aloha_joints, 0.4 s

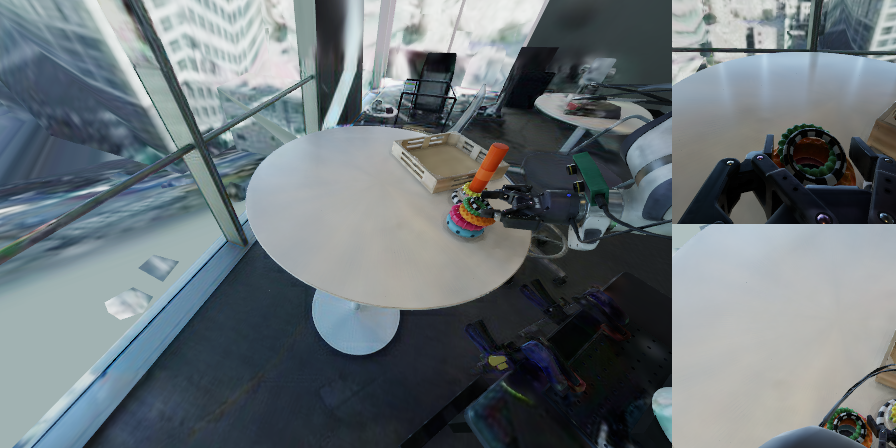R joints -18 15 -9 -154 112 109 14, 480 -21 100, 77 58 -27, 60 -80 0, 74. Camera 279 510 466, 60 -34 -72, -47 -88 2
[-0.312, 0.256, -0.163, -2.686, 1.962, 1.894, 0.243, 0.85]

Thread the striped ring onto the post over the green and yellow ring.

[-0.320, 0.256, -0.161, -2.685, 1.959, 1.895, 0.242, 0.52]
